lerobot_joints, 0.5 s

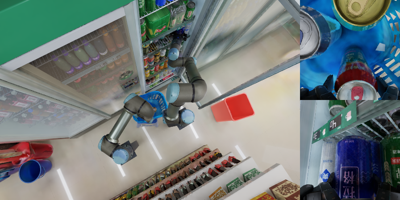R joints 60 -76 113 -197 -105 5, 634 -600 1299, 67 -67 -34, 71 71 0, 66. L joints 26 -16 109 -192 -85 -19, 373 -84 596, 15 -8 -99, 68 73 4, 77. Camera 49 18 2397, 18 -10 -98, -50 -87 0
{"right_j1.pos": 59.9, "right_j2.pos": -75.7, "right_j3.pos": 112.6, "right_j4.pos": -197.0, "right_j5.pos": -104.7, "right_j6.pos": 5.5, "right_grip.pos": 75, "left_j1.pos": 26.3, "left_j2.pos": -16.2, "left_j3.pos": 109.3, "left_j4.pos": -191.8, "left_j5.pos": -84.8, "left_j6.pos": -19.0, "left_grip.pos": 88}

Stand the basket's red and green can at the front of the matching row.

{"right_j1.pos": 59.9, "right_j2.pos": -73.2, "right_j3.pos": 111.8, "right_j4.pos": -198.7, "right_j5.pos": -104.7, "right_j6.pos": 5.6, "right_grip.pos": 30, "left_j1.pos": 26.4, "left_j2.pos": -15.4, "left_j3.pos": 108.7, "left_j4.pos": -192.1, "left_j5.pos": -84.8, "left_j6.pos": -18.9, "left_grip.pos": 42}
